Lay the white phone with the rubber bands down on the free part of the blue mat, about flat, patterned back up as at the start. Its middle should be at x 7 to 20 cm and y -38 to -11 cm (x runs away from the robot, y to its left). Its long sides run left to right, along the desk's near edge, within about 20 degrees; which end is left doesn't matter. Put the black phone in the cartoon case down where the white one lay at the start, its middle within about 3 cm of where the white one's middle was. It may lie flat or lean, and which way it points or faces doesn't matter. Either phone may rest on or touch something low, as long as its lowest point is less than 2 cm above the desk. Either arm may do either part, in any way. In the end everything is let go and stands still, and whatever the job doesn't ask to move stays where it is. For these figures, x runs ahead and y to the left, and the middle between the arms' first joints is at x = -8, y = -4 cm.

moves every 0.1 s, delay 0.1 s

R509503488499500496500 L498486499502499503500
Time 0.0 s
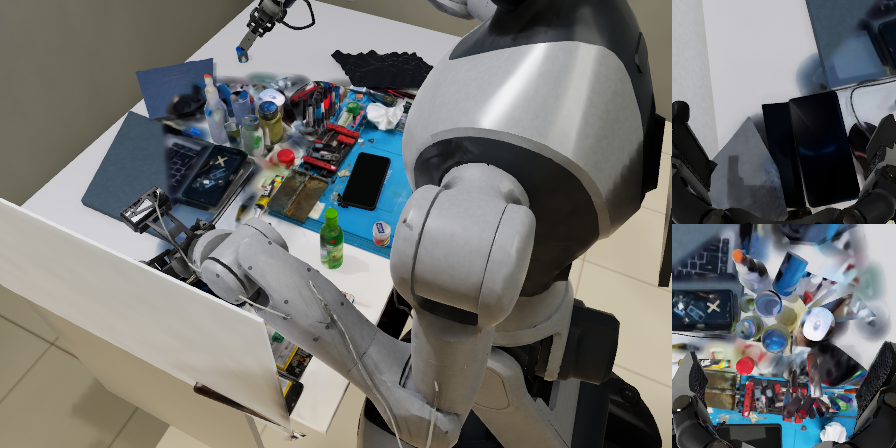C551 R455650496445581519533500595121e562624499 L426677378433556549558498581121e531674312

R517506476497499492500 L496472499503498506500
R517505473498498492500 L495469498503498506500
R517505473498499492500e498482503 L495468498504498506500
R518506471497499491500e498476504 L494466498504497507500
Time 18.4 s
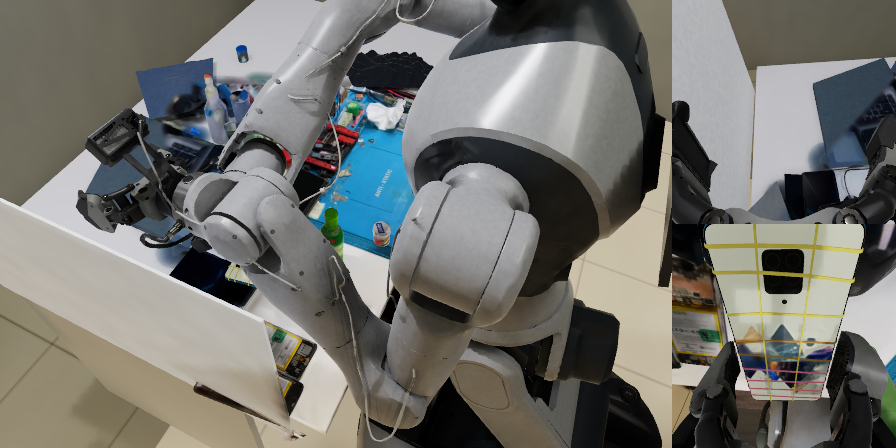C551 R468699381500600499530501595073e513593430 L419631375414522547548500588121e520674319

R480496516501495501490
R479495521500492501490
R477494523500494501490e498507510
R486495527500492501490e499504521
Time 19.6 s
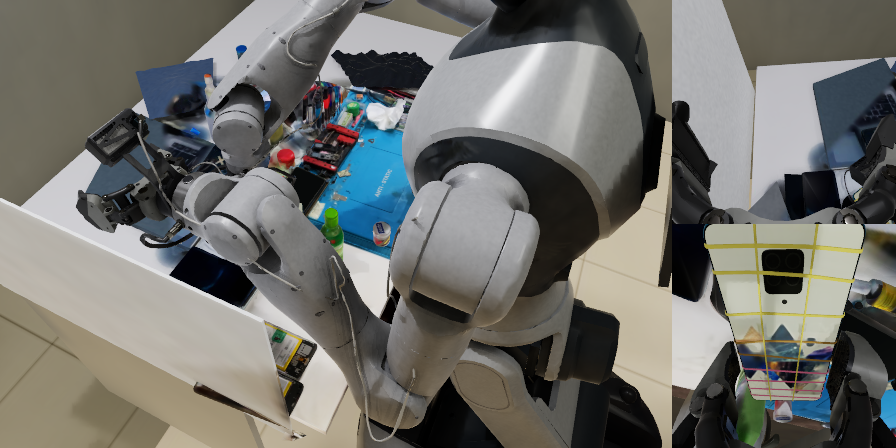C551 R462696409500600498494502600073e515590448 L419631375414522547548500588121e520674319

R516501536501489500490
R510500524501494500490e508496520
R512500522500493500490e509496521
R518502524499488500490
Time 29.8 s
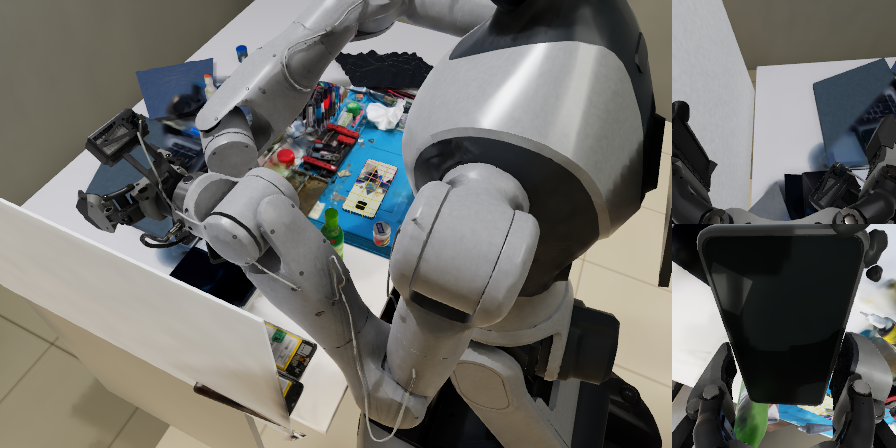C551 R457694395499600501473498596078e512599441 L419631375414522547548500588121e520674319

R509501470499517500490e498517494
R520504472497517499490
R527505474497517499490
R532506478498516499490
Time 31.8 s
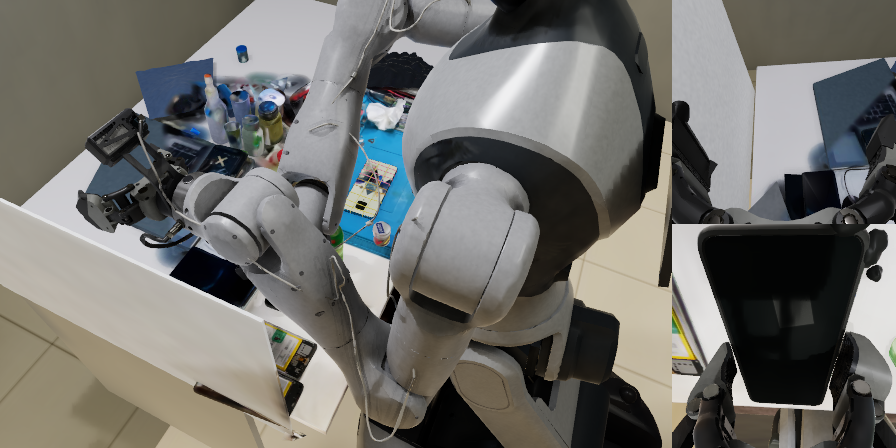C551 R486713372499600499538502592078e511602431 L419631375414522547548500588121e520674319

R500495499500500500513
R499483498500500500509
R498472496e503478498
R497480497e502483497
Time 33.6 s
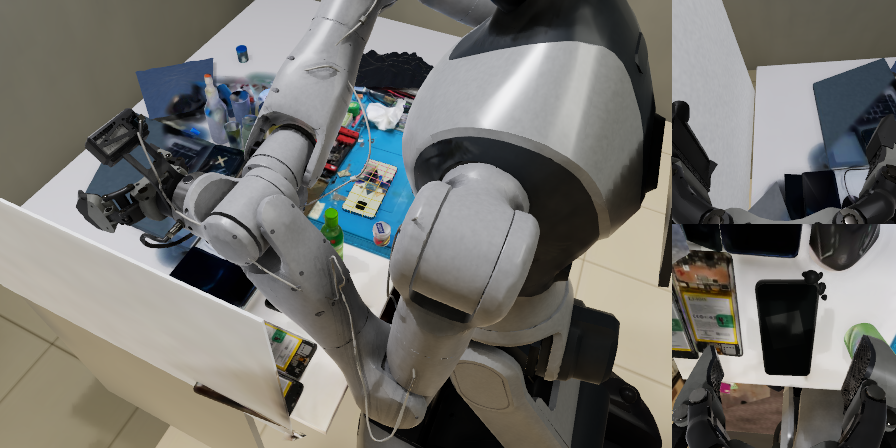C551 R472688379486599502538503592098e516583433 L419631375414522547548500588121e520674319

hold
hold
hold
hold
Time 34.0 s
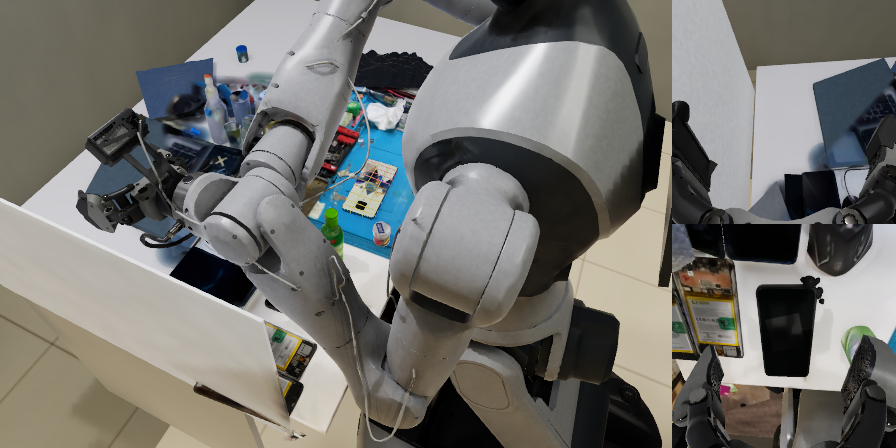C551 R471687379486599503538503592099e516581433 L419631375414522547548500588121e520674319

hold
hold
hold
hold
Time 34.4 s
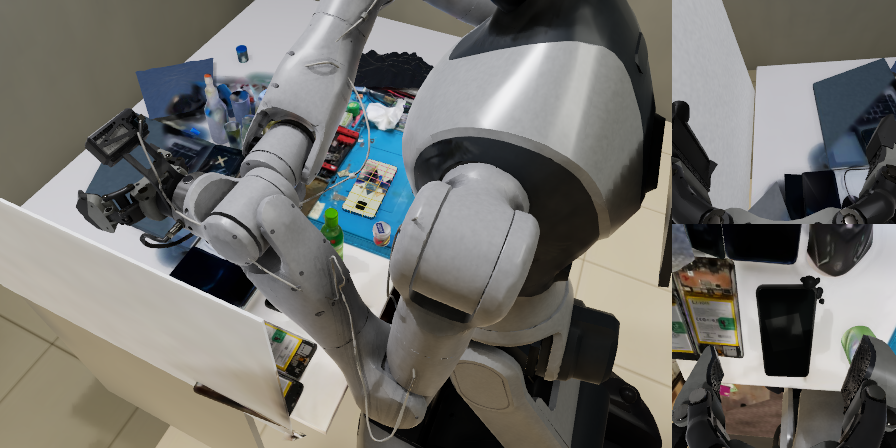C551 R471687379486599503538503592099e516581433 L419631375414522547548500588121e520674319

hold
hold
hold
hold
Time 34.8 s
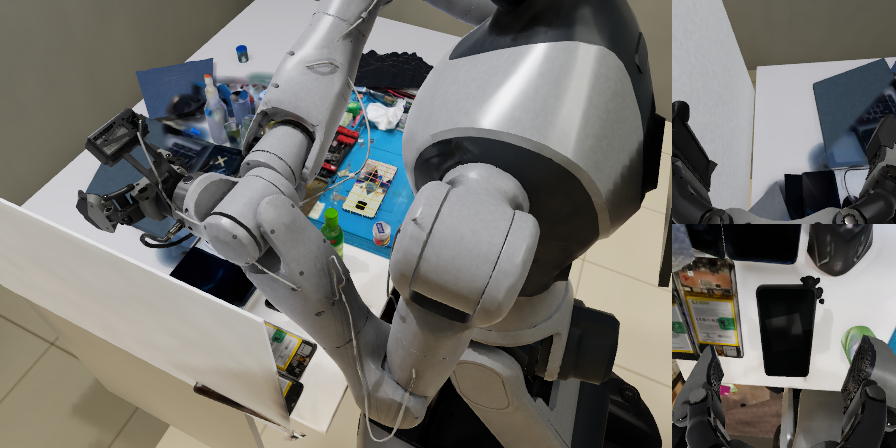C551 R471687379486599503538503592099e516581433 L419631375414522547548500588121e520674319

done
